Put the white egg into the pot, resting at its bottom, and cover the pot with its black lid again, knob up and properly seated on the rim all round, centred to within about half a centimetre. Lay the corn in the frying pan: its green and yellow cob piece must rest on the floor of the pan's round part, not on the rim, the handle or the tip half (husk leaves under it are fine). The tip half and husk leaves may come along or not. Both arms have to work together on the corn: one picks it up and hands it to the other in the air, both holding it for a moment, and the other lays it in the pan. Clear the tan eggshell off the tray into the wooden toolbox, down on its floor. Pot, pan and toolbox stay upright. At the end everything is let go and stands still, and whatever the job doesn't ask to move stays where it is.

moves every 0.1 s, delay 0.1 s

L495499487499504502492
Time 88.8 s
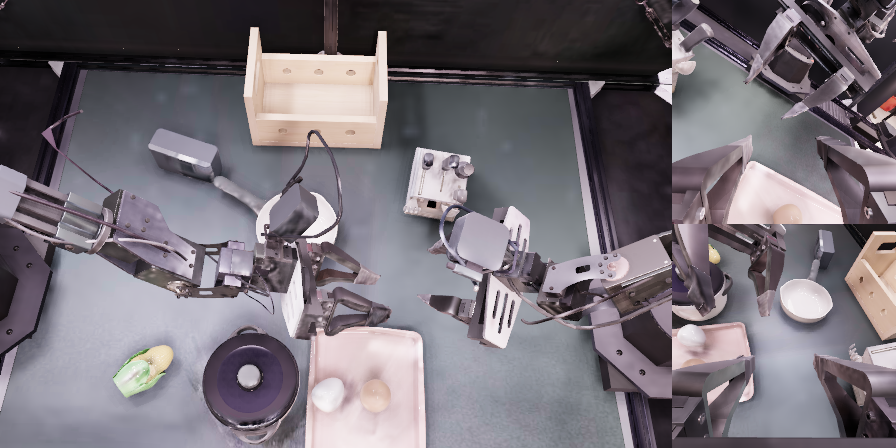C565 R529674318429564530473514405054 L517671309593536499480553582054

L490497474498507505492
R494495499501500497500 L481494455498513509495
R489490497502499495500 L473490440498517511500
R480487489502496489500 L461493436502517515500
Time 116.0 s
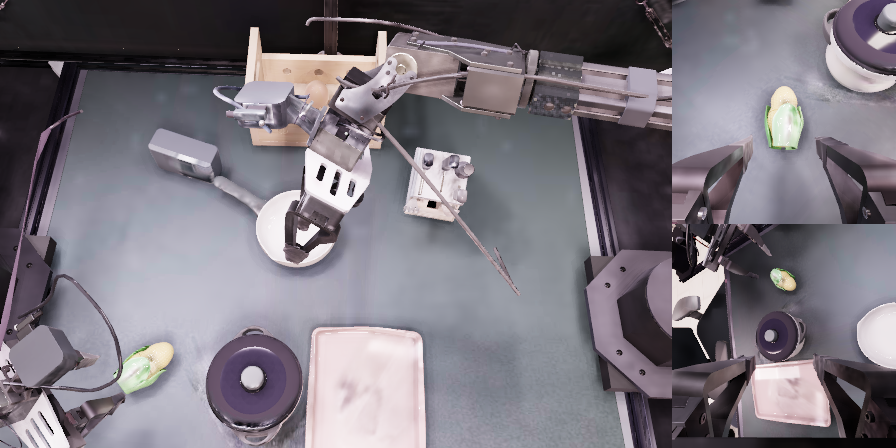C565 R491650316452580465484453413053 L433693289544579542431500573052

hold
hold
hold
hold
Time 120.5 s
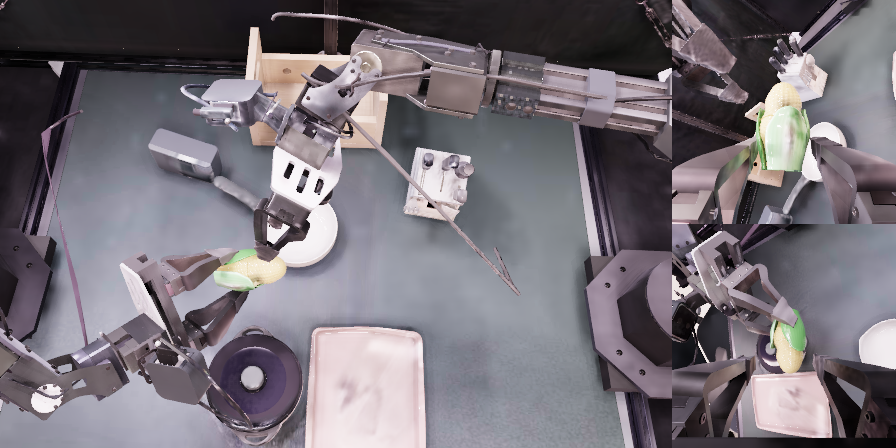C565 R484650317452580465484453413053 L475664317569522569476418551044

L506495497
L505496496
L505496497
L505496496
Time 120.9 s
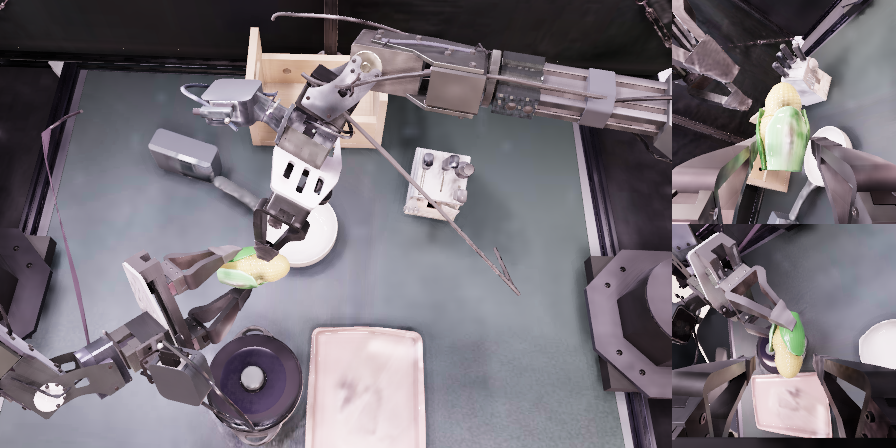C565 R484650317452580465484453413053 L476663317570521569476417550044

L504497497
L502499499
hold
hold
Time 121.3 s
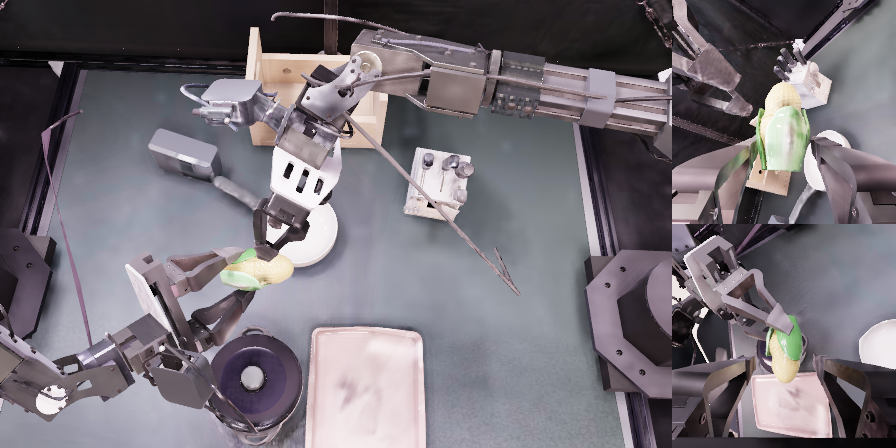C565 R484650316452580465484453413053 L477662317570520568475417550044

hold
R496505497501500499500
R492511493
R491519491500499498500
R493522491500499498500
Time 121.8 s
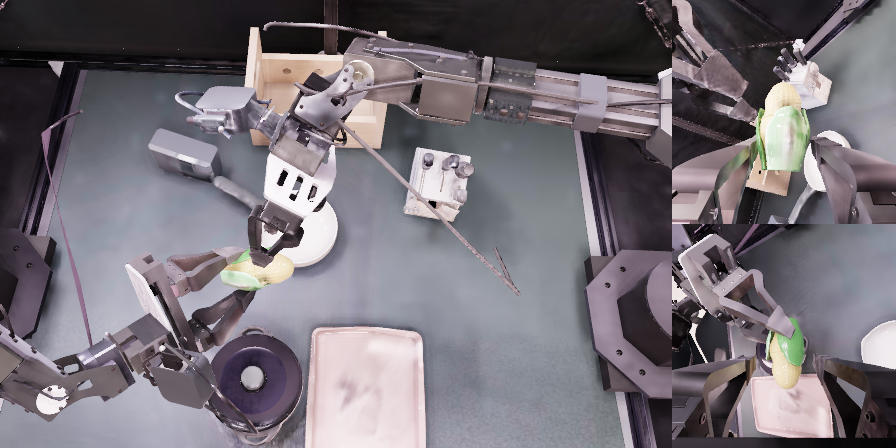C565 R482652315453581465484453413053 L477662317570520568475417550044

R494521493
R494518494
R495517494
R497516494
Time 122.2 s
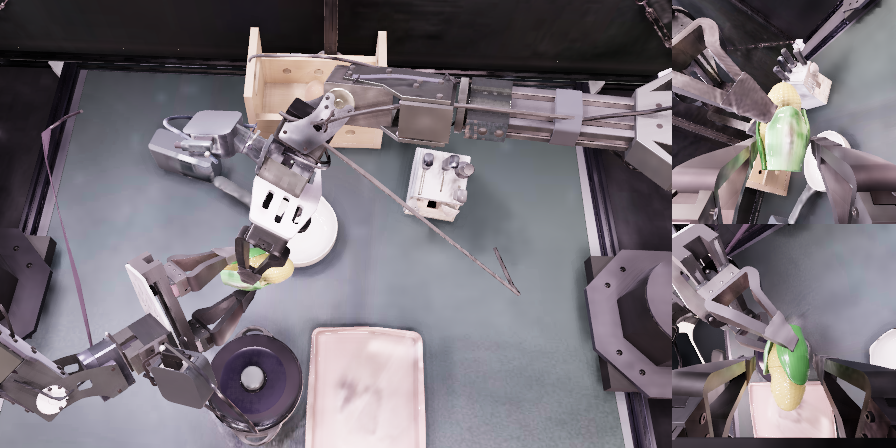C565 R479658312453581465484454413053 L477662317570520568475417550044

R497512495
R498508498500500500500
R499505499
R500503500
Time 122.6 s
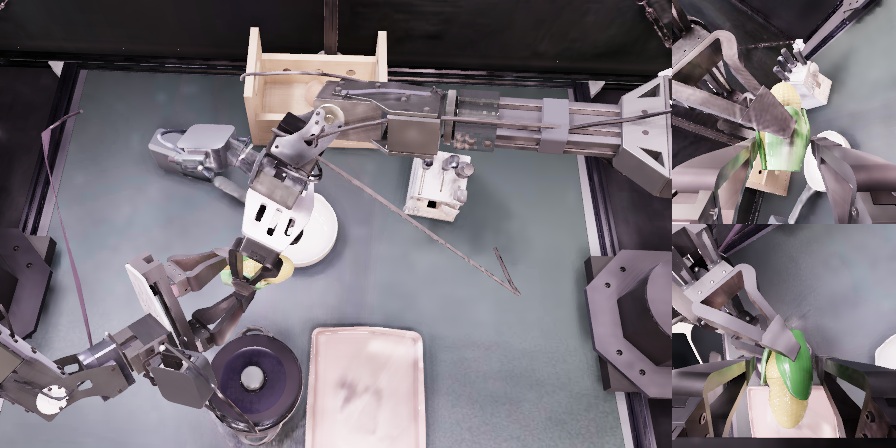C565 R477660311453581465484454413053 L477662317570520568475417550044

R501503500
R502503500
R502504499
R502502500
R502503501500500499478
R502503501500500499478
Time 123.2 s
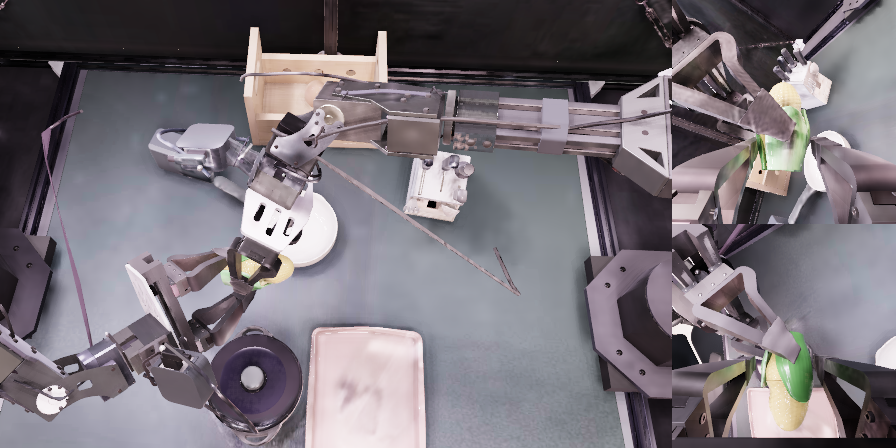C565 R477661311453581466484454413048 L477662317570520568475417550044

R502503501500500499488
R501502500500500499490
R501502500500500500490
R501502500500500500490
hold
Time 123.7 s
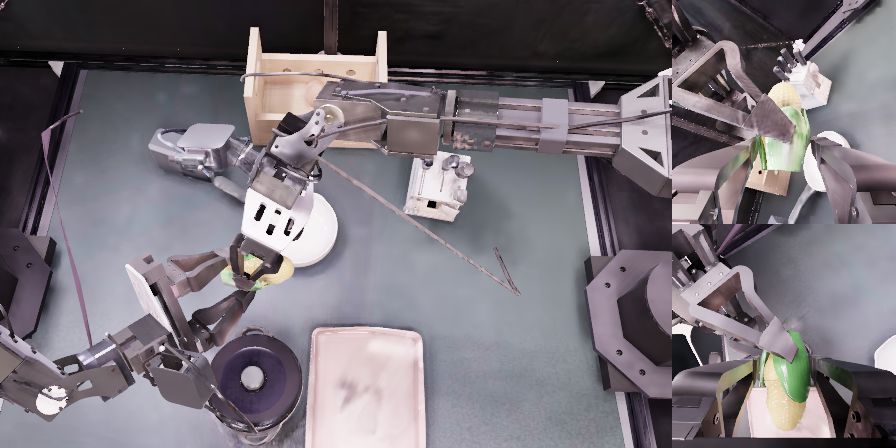C565 R477661311453581466484454413042 L477662316570520568475417550043

R502501500
hold
L500499500501500500514
L499499500501500500511
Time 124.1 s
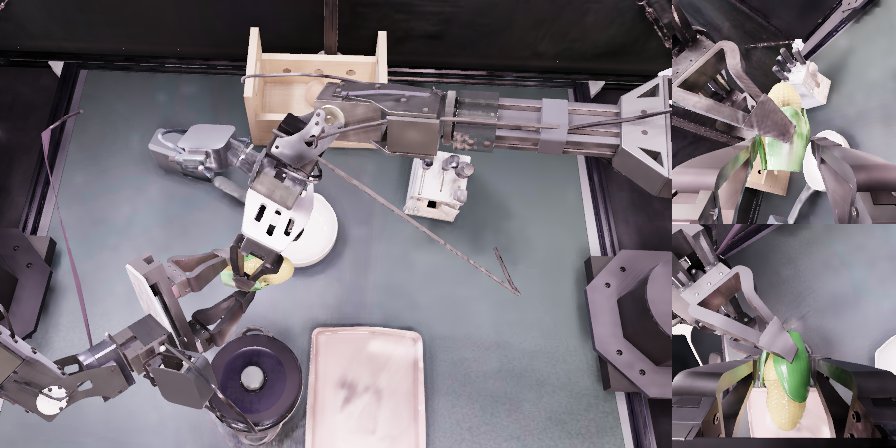C565 R477661311453581466484453413042 L477662316570520568475417550045

L499498499500500500507
hold
L492498493
L485496487
